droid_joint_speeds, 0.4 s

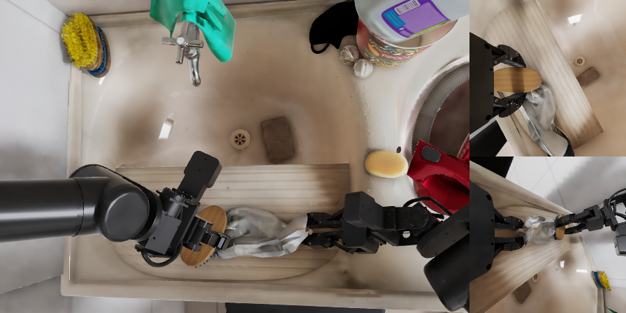R joints 4 -38 31 -122 -13 38 54, 234 8 -16, -10 84 -53, 94 -9 -32, 13. L joints -124 38 -159 -130 144 23 29, 230 196 10, -13 -6 -99, -40 -91 11, 67. Camera 299 -1 850, 10 17 -98, 2 -99 -16

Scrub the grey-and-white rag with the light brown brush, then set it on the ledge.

[0.00, 0.00, 0.00, 0.00, 0.00, 0.00, 0.00, 0.96, 0.01, 0.01, 0.00, 0.01, -0.02, 0.00, -0.01, 0.75]
